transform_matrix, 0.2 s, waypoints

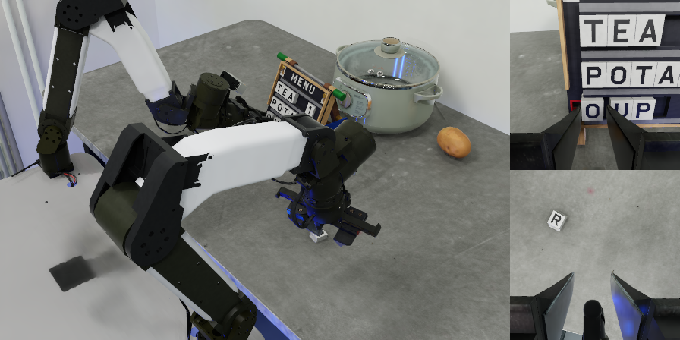R 236 -282 101, 32 10 -94, 29 -96 0, 37. L 416 97 67, 93 -10 -35, -11 -99 1, 25. Camera -263 -715 736, 49 62 -61, 78 -62 0
right matrix: 0.903 0.286 0.322 0.236 0.270 -0.958 0.095 -0.282 0.336 0.001 -0.942 0.101; gripper: 0.037
left matrix: 0.353 -0.106 0.930 0.416 -0.032 -0.994 -0.101 0.097 0.935 0.006 -0.355 0.067; gripper: 0.025

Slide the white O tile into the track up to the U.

right matrix: 0.901 0.290 0.322 0.237 0.274 -0.957 0.096 -0.282 0.336 0.002 -0.942 0.100
left matrix: 0.348 -0.103 0.932 0.415 -0.032 -0.995 -0.098 0.086 0.937 0.005 -0.350 0.067
